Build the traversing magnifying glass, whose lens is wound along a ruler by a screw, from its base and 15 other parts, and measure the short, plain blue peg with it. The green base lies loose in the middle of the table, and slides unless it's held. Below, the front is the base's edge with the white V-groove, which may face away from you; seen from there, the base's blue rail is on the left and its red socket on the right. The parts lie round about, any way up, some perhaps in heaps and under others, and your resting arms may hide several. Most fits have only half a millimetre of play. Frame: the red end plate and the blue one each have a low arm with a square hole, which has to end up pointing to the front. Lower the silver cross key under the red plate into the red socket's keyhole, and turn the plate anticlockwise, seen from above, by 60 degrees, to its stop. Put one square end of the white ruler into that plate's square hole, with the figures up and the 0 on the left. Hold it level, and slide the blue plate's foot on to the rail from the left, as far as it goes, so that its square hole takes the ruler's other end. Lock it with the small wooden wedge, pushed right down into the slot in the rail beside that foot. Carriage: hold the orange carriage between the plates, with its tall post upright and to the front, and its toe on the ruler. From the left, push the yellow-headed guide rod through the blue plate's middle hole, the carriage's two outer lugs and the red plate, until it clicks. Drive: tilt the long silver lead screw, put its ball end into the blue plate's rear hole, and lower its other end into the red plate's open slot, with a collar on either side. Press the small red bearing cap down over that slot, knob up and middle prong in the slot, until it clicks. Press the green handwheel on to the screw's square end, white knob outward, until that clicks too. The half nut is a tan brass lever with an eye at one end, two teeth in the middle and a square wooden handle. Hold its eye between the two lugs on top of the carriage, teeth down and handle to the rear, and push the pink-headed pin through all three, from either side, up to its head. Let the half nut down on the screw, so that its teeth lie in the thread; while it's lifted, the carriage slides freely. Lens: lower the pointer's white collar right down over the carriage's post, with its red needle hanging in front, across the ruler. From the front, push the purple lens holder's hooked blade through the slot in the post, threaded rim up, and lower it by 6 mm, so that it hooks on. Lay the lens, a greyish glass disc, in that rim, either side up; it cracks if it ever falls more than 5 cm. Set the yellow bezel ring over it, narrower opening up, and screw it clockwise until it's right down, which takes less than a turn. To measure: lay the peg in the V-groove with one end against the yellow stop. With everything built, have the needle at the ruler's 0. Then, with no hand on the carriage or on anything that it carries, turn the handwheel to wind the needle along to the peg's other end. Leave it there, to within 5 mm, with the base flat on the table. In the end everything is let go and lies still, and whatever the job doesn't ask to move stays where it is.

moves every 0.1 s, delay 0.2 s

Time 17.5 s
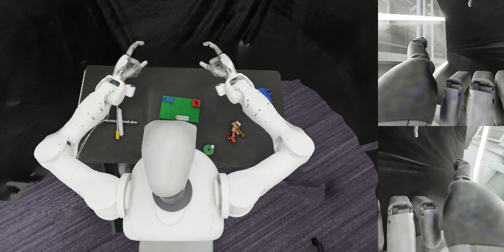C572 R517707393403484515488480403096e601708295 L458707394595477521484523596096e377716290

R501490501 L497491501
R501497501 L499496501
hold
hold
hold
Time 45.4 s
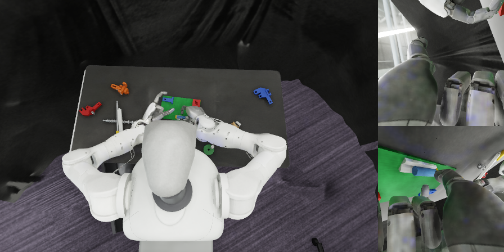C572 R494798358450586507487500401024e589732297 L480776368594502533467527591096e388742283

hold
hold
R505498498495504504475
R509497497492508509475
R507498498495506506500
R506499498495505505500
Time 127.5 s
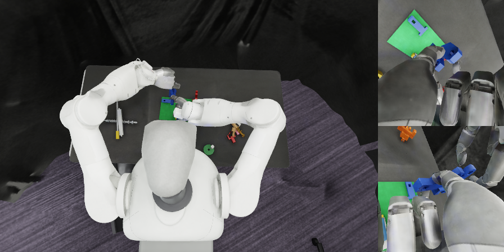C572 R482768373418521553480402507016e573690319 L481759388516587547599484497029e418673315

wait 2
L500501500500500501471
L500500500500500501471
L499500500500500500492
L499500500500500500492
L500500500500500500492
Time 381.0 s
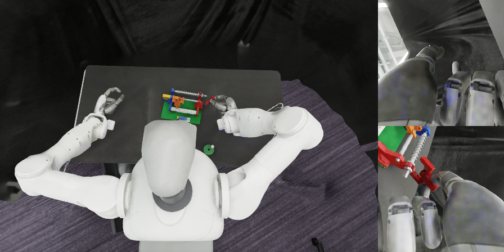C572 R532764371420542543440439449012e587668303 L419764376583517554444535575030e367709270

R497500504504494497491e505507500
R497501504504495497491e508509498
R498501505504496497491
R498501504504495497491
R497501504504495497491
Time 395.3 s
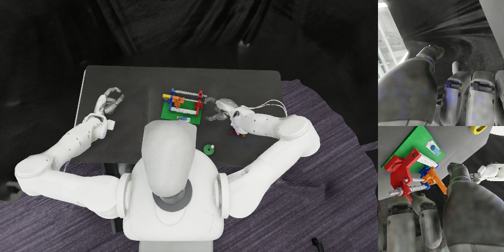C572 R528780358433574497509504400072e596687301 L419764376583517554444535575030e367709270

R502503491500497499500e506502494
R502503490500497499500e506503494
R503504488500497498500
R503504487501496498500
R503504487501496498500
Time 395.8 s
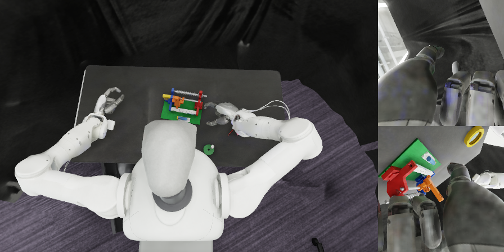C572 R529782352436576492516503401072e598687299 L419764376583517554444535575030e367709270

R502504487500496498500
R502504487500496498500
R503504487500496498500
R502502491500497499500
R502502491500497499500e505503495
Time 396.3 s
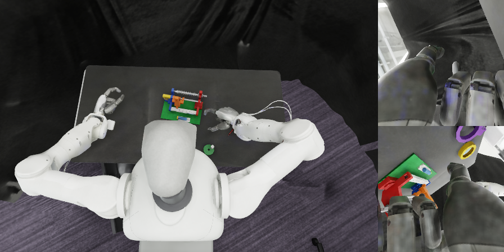C572 R530784344439579488523503403072e599686298 L419764376583517554444535575030e367709270

R502504488500496499500e505503494
R503505487500496498500
R503504487501496498500
R503504487501496498500
R503504487500496498500
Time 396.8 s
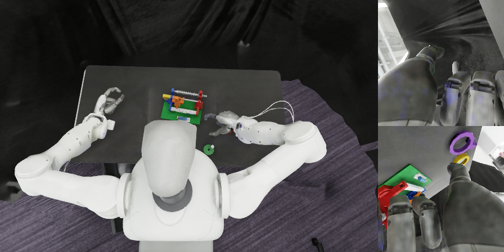C572 R531786338443580484530503405072e600686296 L419764376583517554444535575030e367709270

R502504488500496499500
R501503491
R502504490500497499500
R503505488500496498500
R502506488500496498500
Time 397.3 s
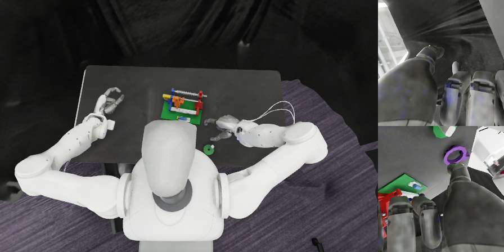C572 R533788332446582481536502407072e600685296 L419764376583517554444535575030e367709270

R502506488500496498500
R502506487500496498500
R502506488501497498500e503502497
R502505489501497498500e503502497
R502504491500497499500
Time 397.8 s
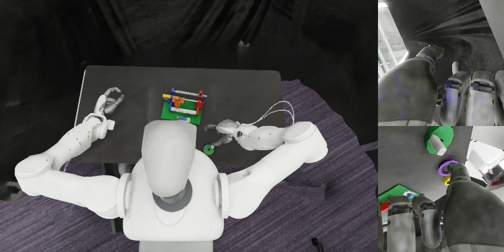C572 R534792325450584478543501410072e600685296 L419764376583517554444535575030e367709270

R502505492
R502506492500498499500
R501506493500498499500
R501506494500498499500
R501505495
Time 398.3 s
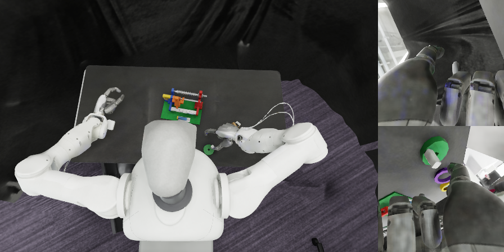C572 R535794321453585476547501412072e600686296 L419764376583517554444535575030e367709270

R501504495500498499500
R501504495
R501504496
R501503497500499499500
R501503497
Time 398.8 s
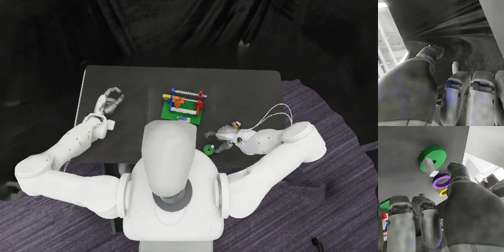C572 R535797318455586475549500413072e600687297 L419764376583517554444535575030e367709270

R500503497500498500500
R500503497
R500502497
R501502497
R501502497500499499500
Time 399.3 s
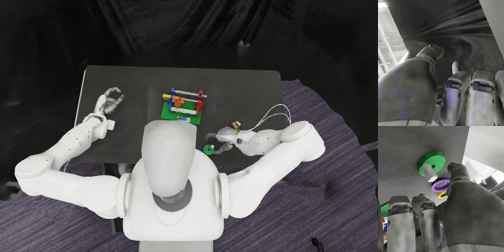C572 R535798316456586474551500414072e599688298 L419764376583517554444535575030e367709270

R500502498
R500502498e504504496
R501502497500499500500e505504495
R501502498
R500502498500499499500
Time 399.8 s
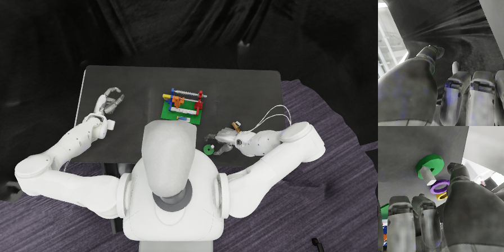C572 R536799315457586473552500415072e600689297 L419764376583517554444535575030e367709270

R500502497
R500502498
hold
hold
hold
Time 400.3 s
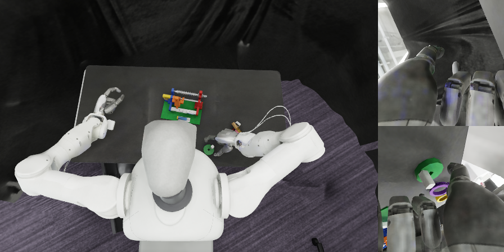C572 R536800314458587473553499415072e600690297 L419764376583517554444535575030e367709270

hold
R499503499
R498506499
R498507499
R499506499500499500500
R499505498
R499503499e503505497
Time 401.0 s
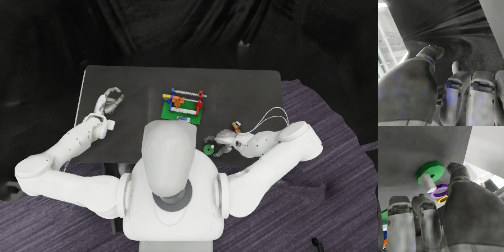C572 R535803314458587473553499415072e599691299 L419764376583517554444535575030e367709270

R499503500e504506496
R499504499
R499504499
R499503499
R499503499
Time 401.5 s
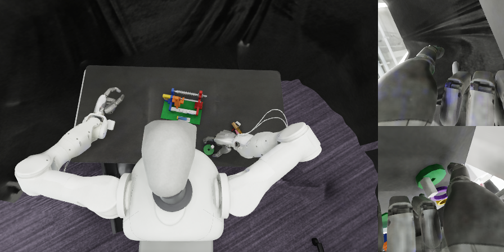C572 R535804313458587473553499415072e599694298 L419764376583517554444535575030e367709270

R499503499
R499503500
R500503500e503506497
R500503499e504506496
R500503499
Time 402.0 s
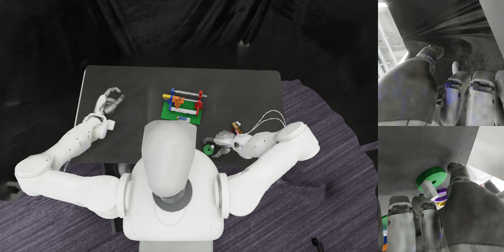C572 R534806313458587473554499416072e599695299 L419764376583517554444535575030e367709270

R499503500
R499503500
hold
R500502499
R499503499
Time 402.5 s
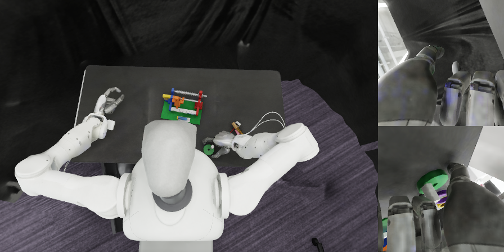C572 R534807313458587473554499416072e599697299 L419764376583517554444535575030e367709270

R499502500
Re503503496
Re504503496
hold
R500500500
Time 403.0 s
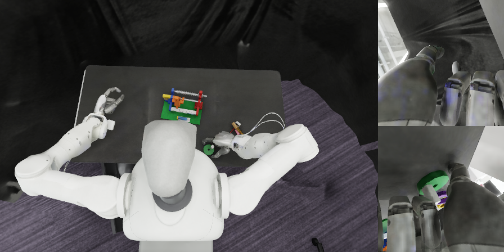C572 R534808313458587473554499416073e600698298 L419764376583517554444535575030e367709270

hold
hold
hold
R500500500500500500460
R500500500500500500460
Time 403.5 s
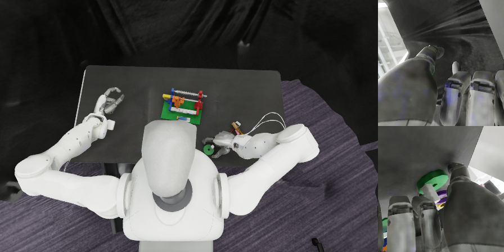C572 R534808313458587473554499416073e600697298 L419764376583517554444535575030e367709270

R500500500500500500460
R500500500500500500460
R500500500500500500460
hold
hold
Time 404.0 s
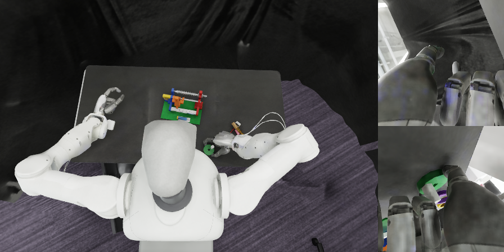C572 R534808313458587473554499416055e600697298 L419764376583517554444535575030e367709270

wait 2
R500494500
R500488500
R500486500
R500486500
R500491500
R500493505498502501490
R500492510496504502490
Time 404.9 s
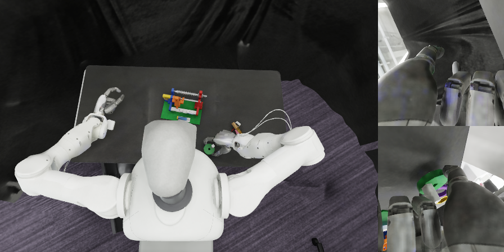C572 R534802313458587473553499415055e602693295 L419764376583517554444535575030e367709270

R501492512496504502490
R501492511495504502490
R500491511495505502490
R500494507497503501490
R500494507497503501490
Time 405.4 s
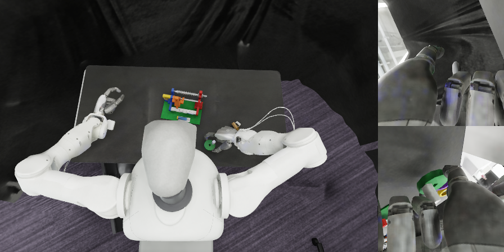C572 R534797318453583469547494412055e603692293 L419764376583517554444535575030e367709270

R500492510496505501490
R500491511496505502490
R500491511495505502490
R500491511495505502490
R500494508497503501490
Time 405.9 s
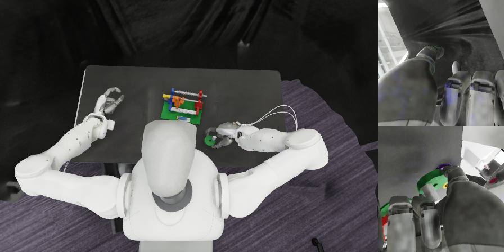C572 R534793323448579467540489409055e604690291 L419764376583517554444535575030e367709270

R500494508497503501490
R500492510496504502490
R500492511496505502490
R500492511495505502490
R500491511495505502490e504502494
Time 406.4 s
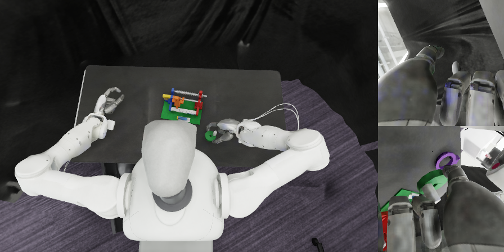C572 R534789328443575466533483407055e604690290 L419764376583517554444535575030e367709270

R500494507497503501490e504503494
R501496508497504501490
R501494511495506503490
R500492512494506503490
R500492511494506503490
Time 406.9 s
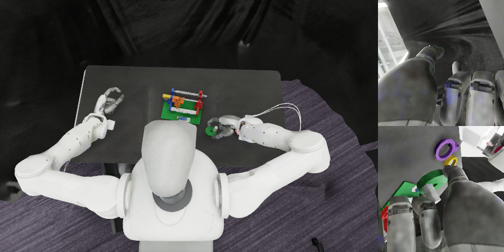C572 R535786333438570465526476406055e605690289 L419764376583517554444535575030e367709270

R500494512494508503490
R500495513493509504490
R500495512493508504490
R500495512493509505490e502506498
R501496513492510505490e502507497
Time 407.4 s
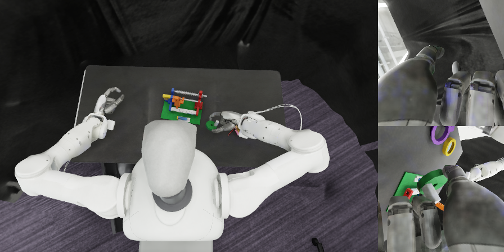C572 R535782340428561467514466407055e605691289 L419764376583517554444535575030e367709270

R501498511493509504490
R500497511493509504490
R500496512492509505490
R500497511494508505490
R500497511494509504490
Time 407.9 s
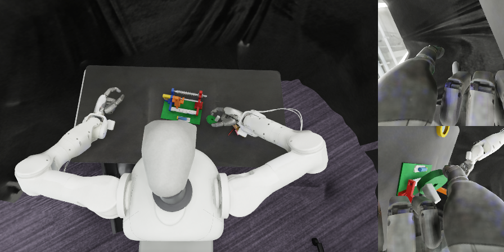C572 R535780347417549473501454411055e606693289 L419764376583517554444535575030e367709270

R500497512492510505490
R500497511493508504490
R500497511493508504490
R500496512492510505490
R500497510494508504490
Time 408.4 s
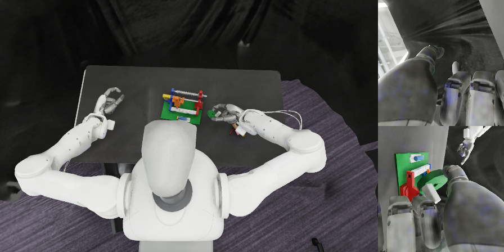C572 R536778353410539482492443418055e605694290 L419764376583517554444535575030e367709270

R500497511494508504490
R500497513492510505490
R500497511493508504490
R500497511493508504490
R500496512493510505490
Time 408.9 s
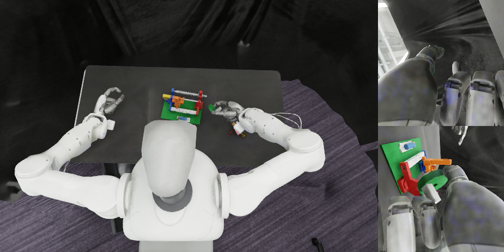C572 R536776360404529494484432429055e605695291 L419764376583517554444535575030e367709270

R500497510494509505490
R500497511493509505490
R500497513492510505490
R500498510494508504490
R499501510493509505490
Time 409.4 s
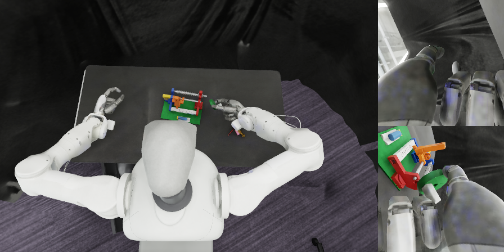C572 R537774366402519508480421442055e604695291 L419764376583517554444535575030e367709270

R498503513491511506490
R498502508494507504490
R497505506495507504490
R497509508492510506490
R497507507494508505490
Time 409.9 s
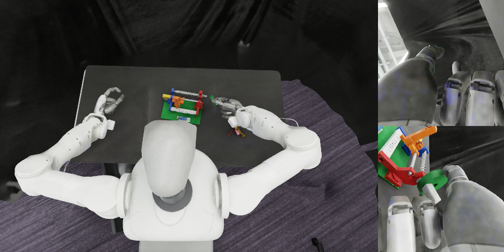C572 R536775372403512522479413456055e603697293 L419764376583517554444535575030e367709270

R497508506494507505490
R496510507493509506490
R496510506494508505490
R497508506495507505490
R497508506495507505490
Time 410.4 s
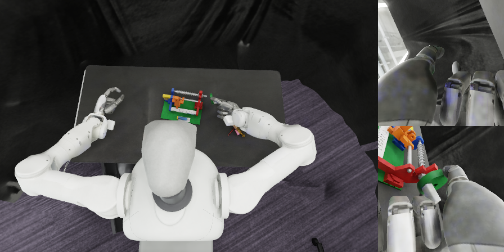C572 R535780376407505537483406471055e601700296 L419764376583517554444535575030e367709270

R497508505495507504490
R497507505495506504490
R498506505496505504490
R498505504497504503490
R498505503497504503490
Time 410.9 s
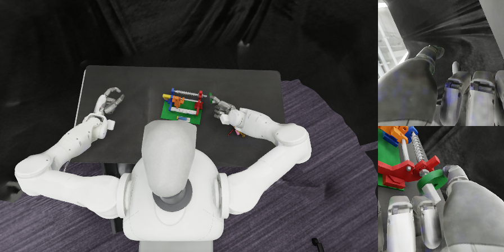C572 R534784379412501548489402481055e599703299 L419764376583517554444535575030e367709270

R498505503497504503490
R498504503497504502490
R498503503497503502490
R498502502498502502490
R499503502499502501490
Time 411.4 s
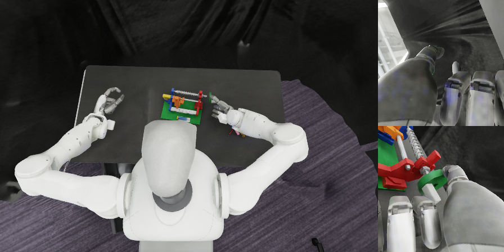C572 R534786381416499554493401488055e597706300 L419764376583517554444535575030e367709270

R499503502499503501490
R499502502498503502490
R499502502498502502490
R499503502498502501490
R498503502498502501490
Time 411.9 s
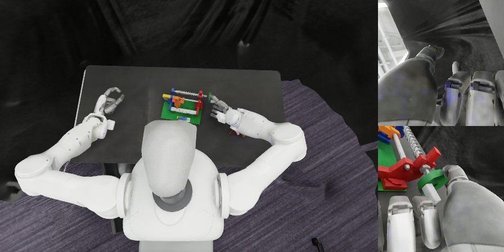C572 R533788382419498558496400491055e597707301 L419764376583517554444535575030e367709270

R498502502499502501490
R499502501499502502490
R499503502498502502490
R499503502498502501490
R499502502498502501490
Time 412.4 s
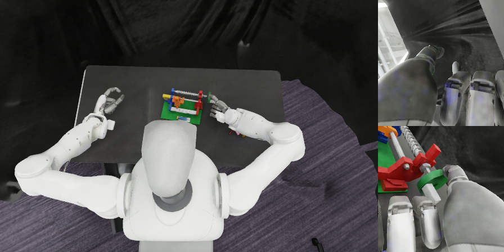C572 R533789383421498561498400494055e596708301 L419764376583517554444535575030e367709270

R499502502499502501490
hold
hold
hold
hold
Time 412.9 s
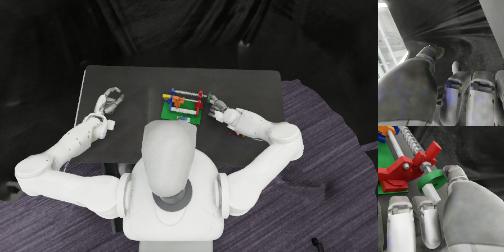C572 R533790383423498563500400497055e595709302 L419764376583517554444535575030e367709270

L504502503499502500468
L509505506498504500468
L511505507498504501494
L511505508498504502500
L511505508498505501500
L512505507498505501500
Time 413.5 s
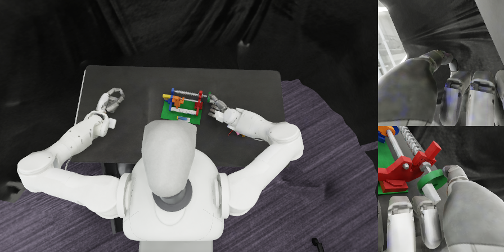C572 R533790383423498564500400496055e595709302 L422765379585520549447536577000e368710273

L511505507498504502500
L511505507498504501500
L511505507498504501500
L511505507498504502500
L512505507498504502500
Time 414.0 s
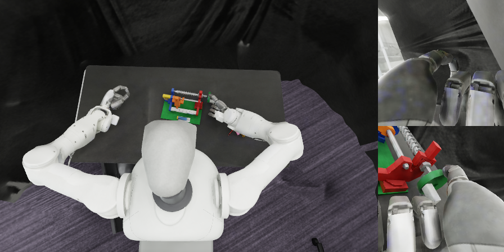C572 R533790383423498564500400496055e595709302 L428768382588523542452538580000e371711279

L512506507498505501500
L511506506498505501500
L511505506498504502500
L511505506498504502500
L512505506498504501500
